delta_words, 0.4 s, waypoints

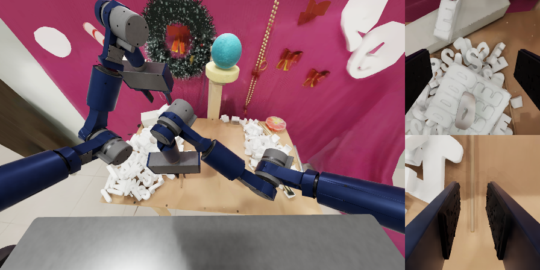R -84 517 242, 0 99 17, 100 0 2, 21. L -174 335 486, 6 93 37, 99 0 -17, 74. Base. Head 0 49. Camera 550, 0 75 66, 100 0 0

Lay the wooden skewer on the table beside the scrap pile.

R left 2 down 19 near 1 tipnear 2 close 2 L right 0 open 1 B500500500
